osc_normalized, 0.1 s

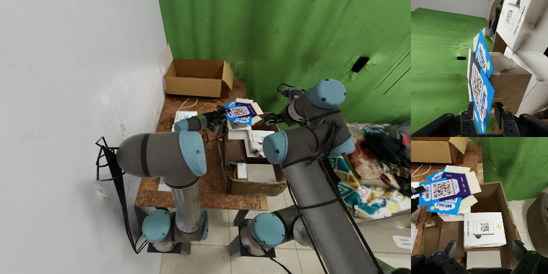R 373 -282 429, 47 1 -88, -2 -100 -2, 87. L 556 -81 312, 61 -75 -26, -17 20 -97, 36. Camera -126 3 962, 62 4 -78, 4 -100 -2

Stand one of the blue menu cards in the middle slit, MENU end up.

[0.000, 0.000, 0.000, 0.000, 0.000, 0.000, -0.99, 0.001, -0.001, 0.023, 0.000, 0.000, 0.000, 0.99]
